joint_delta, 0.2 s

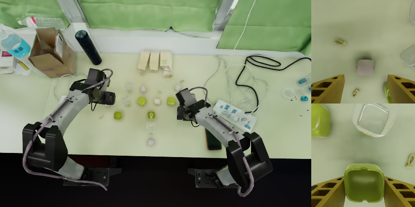R joints 27 100 60 -40 6 29, 302 -170 47, 21 -1 -98, -3 -100 1, 44. L joints -11 104 72 -45 -2 -5, 375 245 75, 24 0 -97, -9 -100 -2, 57. Camera 70 -26 903, 32 1 -95, 1 -100 -1

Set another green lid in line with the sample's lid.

R509510488519498494486 L503511497493514510499
